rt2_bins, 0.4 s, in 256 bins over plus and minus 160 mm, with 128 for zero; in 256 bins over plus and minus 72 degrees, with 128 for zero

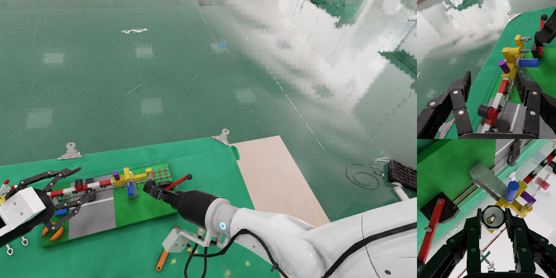R 563 -35 121, 65 54 -53, -1 71 71, 31. L 579 118 190, 61 -72 -35, -77 -43 -47, 59. Camera 231 -48 742, 59 -23 -77, -24 -97 9

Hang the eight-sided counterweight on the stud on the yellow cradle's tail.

0 130 128 128 128 128 128 210 128 128 128 128 128 128 103
